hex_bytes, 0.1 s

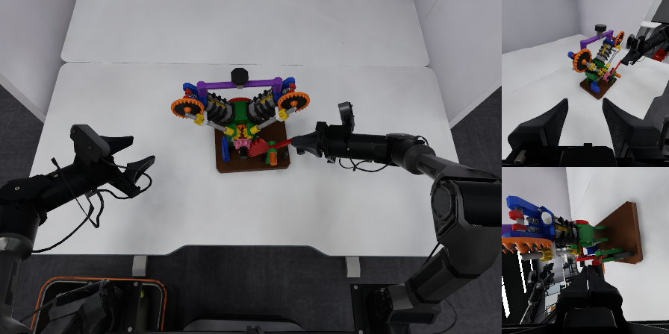R 123 703 362, -89 37 27, 36 93 -7, 0. L -221 612 290, 58 49 65, 74 1 -67, 59. Camera 849, 1 92 39, 100 -2 0

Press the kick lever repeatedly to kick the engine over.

7FD85781F8057F8804FFF800800800800800800665
